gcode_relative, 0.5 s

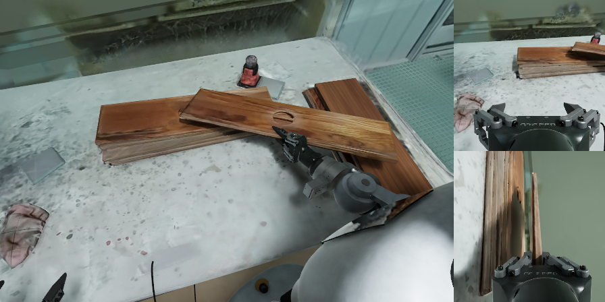R 442 -171 191, 98 9 -17, 17 -10 98, 15. L 304 451 336, 75 -33 -58, -40 -92 1, 102. Camera 88 196 809, 49 -27 -83, -50 -87 -1

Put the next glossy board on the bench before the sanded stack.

T1 G91 G1 X13.1 Y53.9 Z5.3 A2.0 B1.5 C9.2 S0.0
T2 G91 G1 X0.0 Y0.0 Z0.0 A0.0 B0.0 C0.0 S101.8
